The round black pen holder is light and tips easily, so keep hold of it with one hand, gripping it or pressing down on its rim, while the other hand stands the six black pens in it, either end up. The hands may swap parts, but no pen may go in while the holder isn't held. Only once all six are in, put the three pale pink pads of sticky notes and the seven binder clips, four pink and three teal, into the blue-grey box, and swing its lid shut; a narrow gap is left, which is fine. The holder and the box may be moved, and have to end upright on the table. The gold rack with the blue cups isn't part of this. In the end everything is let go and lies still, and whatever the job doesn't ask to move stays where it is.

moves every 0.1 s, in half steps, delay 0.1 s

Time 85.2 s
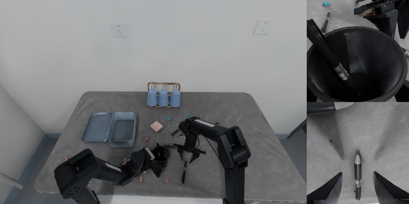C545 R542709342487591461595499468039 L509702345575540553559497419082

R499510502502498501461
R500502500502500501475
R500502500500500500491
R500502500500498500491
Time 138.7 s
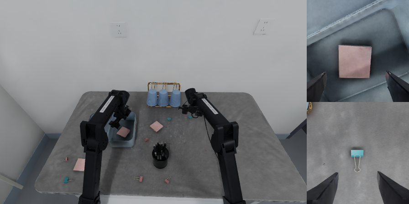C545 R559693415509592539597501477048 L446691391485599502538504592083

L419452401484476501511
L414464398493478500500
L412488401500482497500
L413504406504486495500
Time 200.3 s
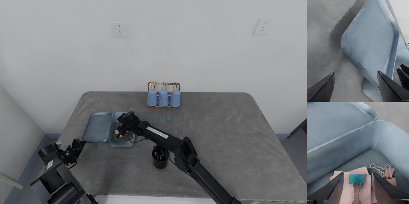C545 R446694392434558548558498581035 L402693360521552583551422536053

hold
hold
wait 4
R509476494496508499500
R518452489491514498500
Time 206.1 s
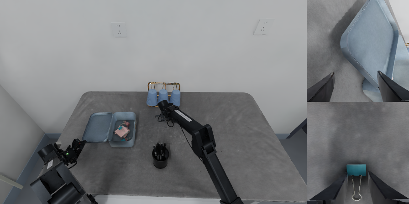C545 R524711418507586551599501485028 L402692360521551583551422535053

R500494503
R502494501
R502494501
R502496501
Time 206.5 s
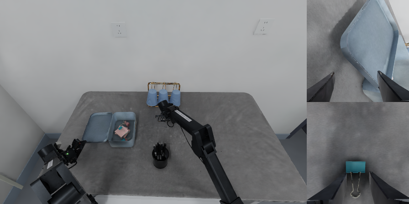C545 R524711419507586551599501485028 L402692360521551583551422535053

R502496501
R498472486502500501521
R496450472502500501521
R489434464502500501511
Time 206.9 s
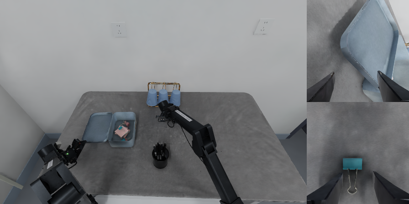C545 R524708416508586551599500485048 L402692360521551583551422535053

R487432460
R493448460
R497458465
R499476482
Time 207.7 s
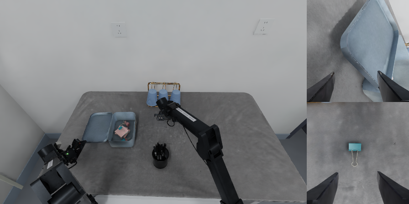C545 R522695408507585551599500486048 L402692360521551583551422535053

hold
R503522522502504501500
R505548546502508501500
R508566556500510500500
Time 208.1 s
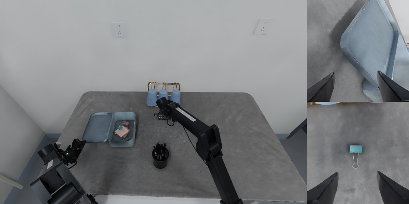C545 R522698412507585553599502484048 L402692360521551583551422535053

R510572550498510499500
R504554538
R503542530
R504524515498500499460
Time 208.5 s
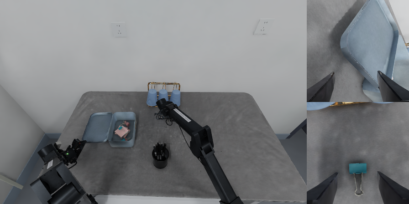C545 R523708420510585552598501479048 L402692360521551583551422535053

R504514505498500499460
R502508501498498499465
R502508501498498499484
R502508501
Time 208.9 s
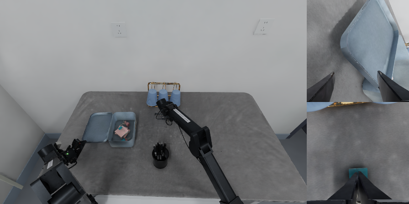C545 R523709421510585552598501479000 L402692360521551583551422535053

R502508501
R503508500
R501504498
hold
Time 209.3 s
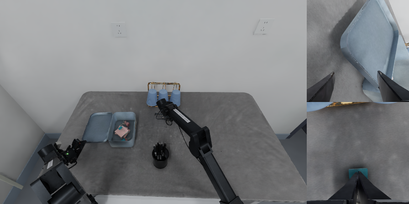C545 R523710421510585552598501479000 L402692360521551583551422535053

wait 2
R500502500499500502530
R500502500499500502530
R500502497499500502521
hold
R496496502
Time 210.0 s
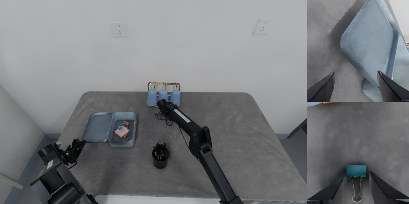C545 R524711421510586551598501479029 L402692360521551583551422535053

R496494502
R497494500
hold
hold
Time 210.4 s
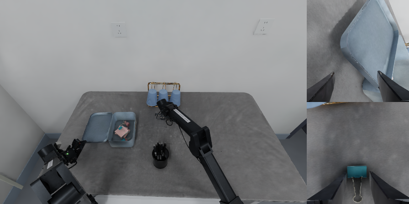C545 R523711421510586551598501479029 L402692360521551583551422535053

R494472488503500500520
R493450472503500500520
R489432464503500500511
R492430464
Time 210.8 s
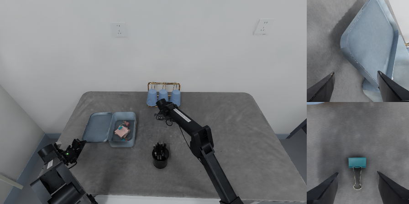C545 R521703417509585552598501481048 L402692360521551583551422535053

R499448464
R503460467
R504478481
R504490491
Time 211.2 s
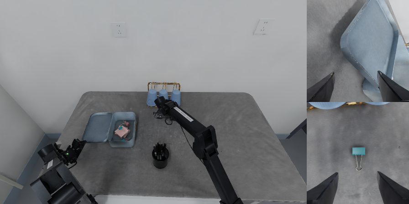C545 R520695411509585552598501481048 L402692360521551583551422535053

R507498498
R507500500
R507498500
R506496499
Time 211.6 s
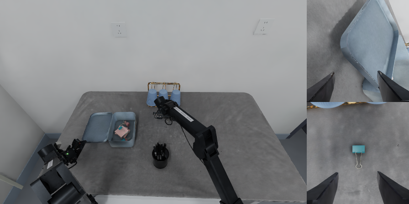C545 R520695411509585551598501481048 L402692360521551583551422535053

R504496501
R504498501
R502498501
hold
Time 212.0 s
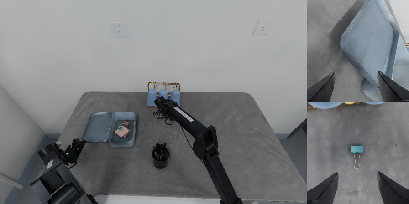C545 R521695411510585552598500480048 L402692360521551583551422535053

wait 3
R505526524508500499500
R509552544518500496500
R510568553521498496500
R506568552521498496500
R501558538512498497500
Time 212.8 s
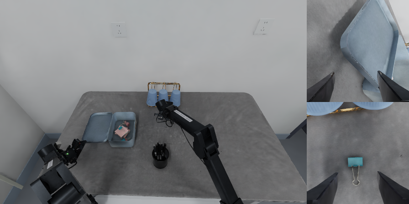C545 R523705418512579561598501479048 L402692360521551583551422535053

R501546528506498499500
R499528514502498501460
R498512506500498500460
R494506501500496500465
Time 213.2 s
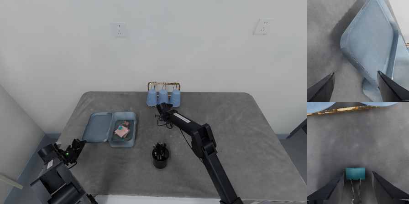C545 R524710422513577563598501479023 L402692360521551583551422535053

R494508501498496499478
R496510499498498499478
R496510499500498500478
R497510498
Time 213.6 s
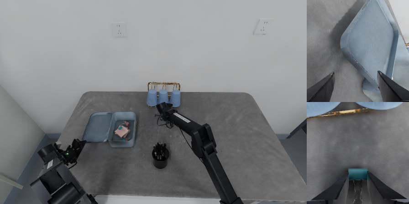C545 R524710422513577563598501479023 L402692360521551583551422535053

R496506499
R496506495
R498506496
R498506496
R498506496
R498506496
R498504496
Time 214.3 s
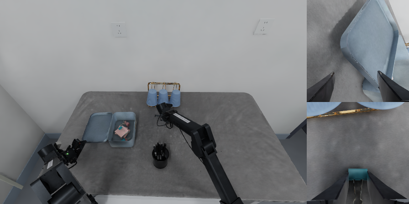C545 R523710422513576564598501479023 L402692360521551583551422535053

R500504497
R500504497
R500504497
R500504497
R500504497
R500504497
hold
R497470498499494502490
R494438498500488503490
R464406488508472503490
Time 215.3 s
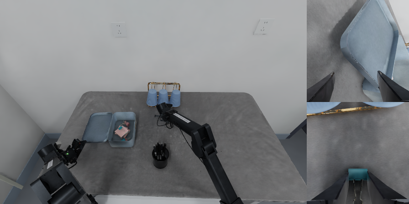C545 R522709420508579560599501484023 L402692360521551583551422535053

R440378487520460503490
R403380476526456505490
R381398468525456507490
R373422462521460506490
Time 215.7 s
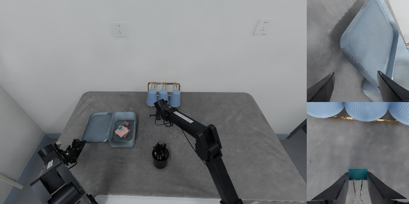C545 R506693412488575565599505513023 L402692360521551583551422535053

R373430462521464506490
R371434465522468507490
R368440465522468507490
R367458464520468507490
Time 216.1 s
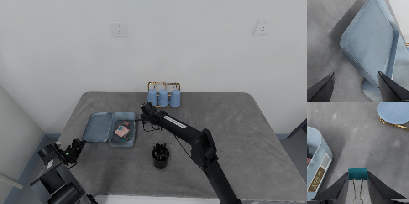C545 R480686401468570564592507539023 L402692360521551583551422535053

R369470464520466507490
R377482470520464507490
R381488478521462508490
R406502494523460510490
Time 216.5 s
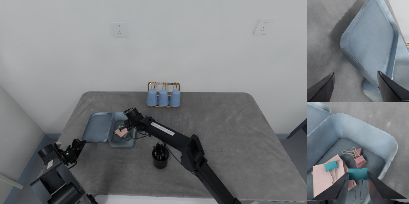C545 R455688392449565557578506562023 L402692360521551583551422535053

R429512504523460510490
R459514521518478509490
R476512532514494508490
R490492530512504507514
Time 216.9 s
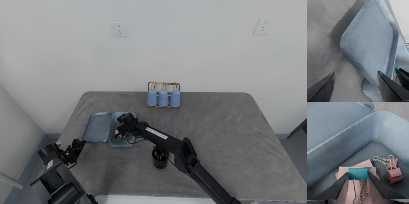C545 R446697391438561549564505576023 L402692360521551583551422535053

R496476525511506506514
R500464523511506506511
R502468521511506506500
R503476520509506504500
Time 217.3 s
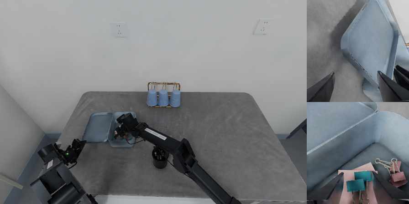C545 R445698391437561549564505577035 L402692360521551583551422535053

R504472521509506504500
R504474518508506506500
R503480512505504504500
R501486506
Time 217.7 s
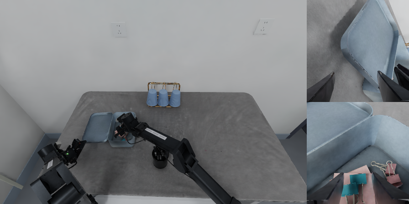C545 R446696393437558552566503575035 L402692360521551583551422535053

R499492502
hold
hold
R501506498
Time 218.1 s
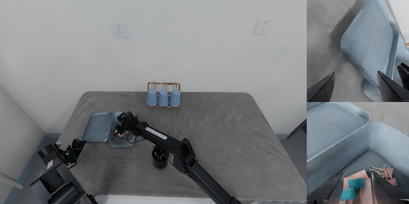C545 R445694394437557553566503575035 L402692360521551583551422535053

R501506498
hold
hold
hold
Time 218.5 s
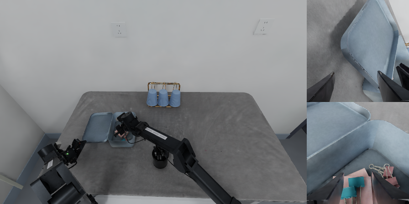C545 R446695394437558552566503575035 L402692360521551583551422535053

R510474493500504500540 L504510528
R521448486500506500540 L508520556
R556430479500516500540 L506530568
R587430475499524502530 L503532565
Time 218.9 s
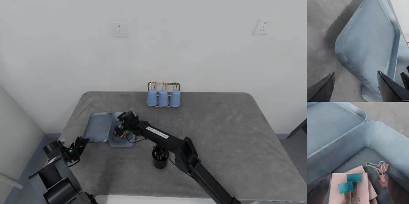C545 R451688391441559555569502573080 L405696368523552582551422535053

R610442478499526502518 L503528555
R619450482500522503506 L502522547
R625458484499520502500 L497512528
R626460483499518502500 L494504511
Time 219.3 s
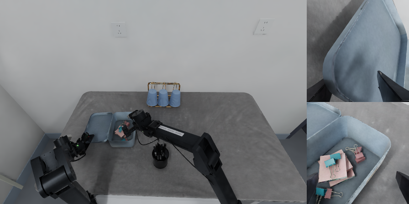C545 R474679386450560562578502562098 L407701376522552582551422535053

R626464480500518503500 L493500502
R626468480502516501500 L494500501
R626472480500516500500 L494500501
R626474480500514500500 L494502501
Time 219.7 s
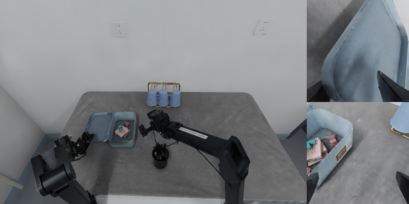C545 R498672381457561567585502553098 L406701376522552583551422535053

R625480477500514500500 L496500502
R627484475497512500500
R622488475497510500500
R619492475498510499500
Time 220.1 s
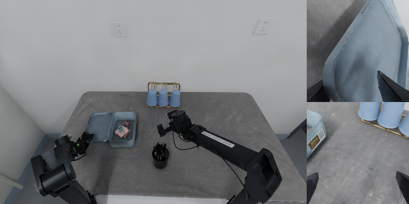C545 R524669377464561571590503543098 L406701376521552583551422536053

R604498476498508499500
R593500477498508499500
R573500480498506499500
R560502483498504499500
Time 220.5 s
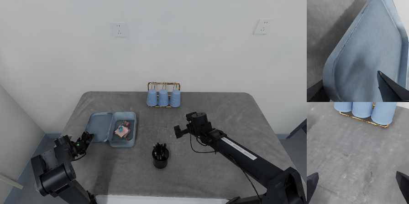C545 R543668374470562573593502536098 L406701376521552583551422536053

R531502489
R509500492
R496498495
R498498496
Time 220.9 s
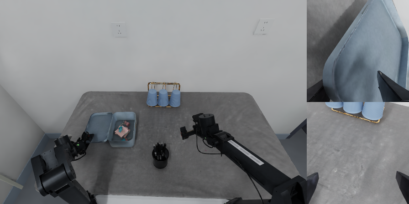C545 R547669373471562573594502535098 L406701376521552583551422536053

R498498496
R498498496
hold
hold
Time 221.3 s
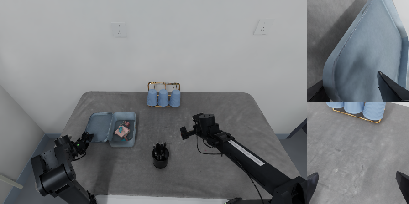C545 R547668372471562573593502536098 L406701376521552583551422536053

hold
hold
L497476500506498515500
L494452501511494531500
L503422500521494548500
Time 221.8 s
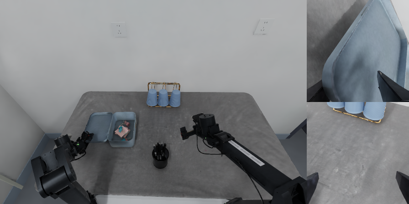C545 R547668372470562573593502536098 L405697377514550585557426534053

L514408498526496555500
L534406498529506567500
L548412496526516578500
L565426494524520578500
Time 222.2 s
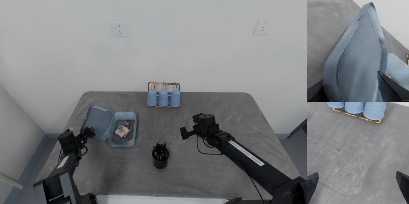C545 R547668372470562573593502536098 L410678377499536593584450521053

L576436492520524576500
L584456491514524568500
L590468490509524562500
L594494491499526564500
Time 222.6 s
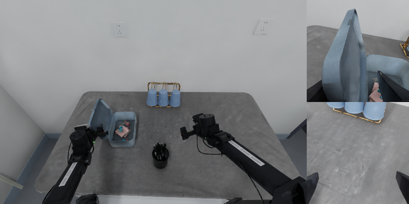C545 R547668372471562573593502536098 L427666376502524597599490500053

L596516492491526568500
L588536496488516582500
L578544499491506591500
L561550499498498596500
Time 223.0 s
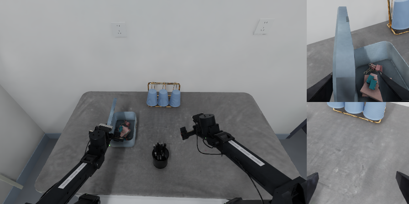C545 R547668372471562573593502536098 L446672376504531595591537484053

L548552499502496597500
L531546499503496582500
L518538499504496568500
L506516499505496536500
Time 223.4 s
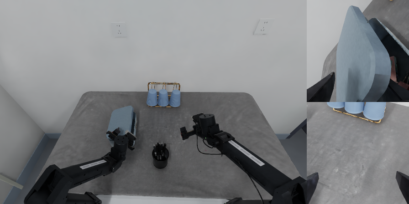C545 R547668372471562573593502536098 L454682376487529595558580484053

L497500498504498515500
L494494498
L497500498
L497502498
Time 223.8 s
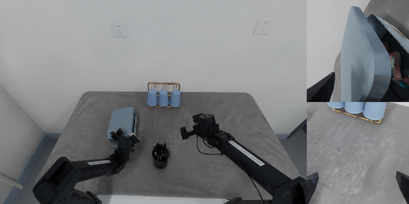C545 R547668372471562573593502536098 L454682376485526595553584485053

L497502498
L497502498
hold
hold
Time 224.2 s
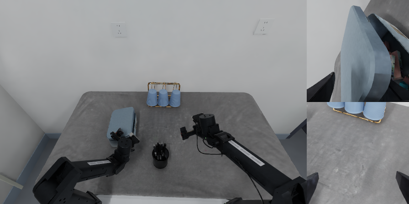C545 R547668372471562573593502536098 L454682376485526595553584485053

hold
L505492476
L512486451
L519478429498500499540
L520476417497498500540
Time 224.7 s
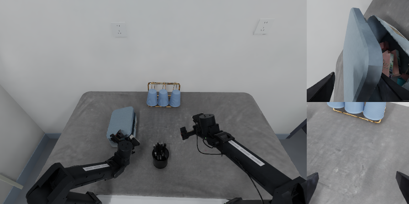C545 R547668372471562573593502536098 L456679368486525596553583486067

L513472427497498500532
L507472440496498502513
L504480468
L500492490
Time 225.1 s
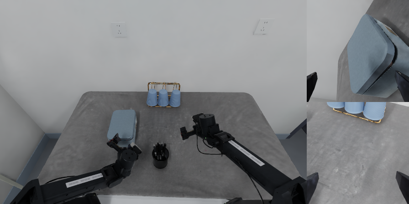C545 R547668372471562573593502536098 L459673356486525596553583486099

hold
hold
hold
hold
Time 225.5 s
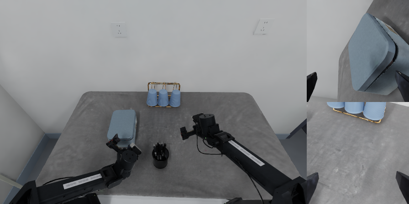C545 R547668372471562573593502536098 L458673356485526595553584486099

hold
hold
hold
hold
hold
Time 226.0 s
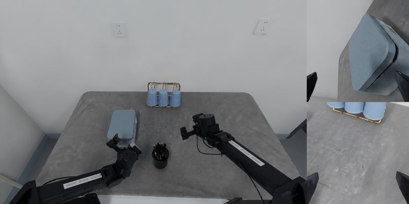C545 R547668372471562573593502536098 L458673356485526595553584486099

hold
hold
hold
hold
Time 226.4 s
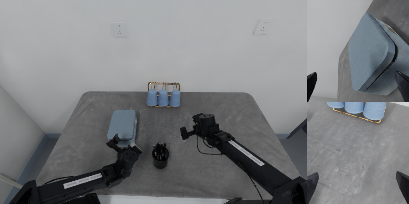C545 R547668372471562573593502536098 L459673356485526595553584486099

hold
hold
hold
hold
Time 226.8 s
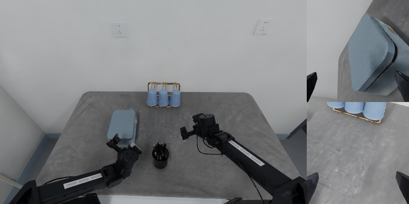C545 R547668372471562573593502536098 L459673356485526595553584485099

hold
hold
hold
hold
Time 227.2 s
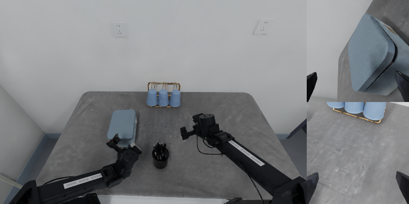C545 R547668372471562573593502536098 L459673356485526595553584485099

done
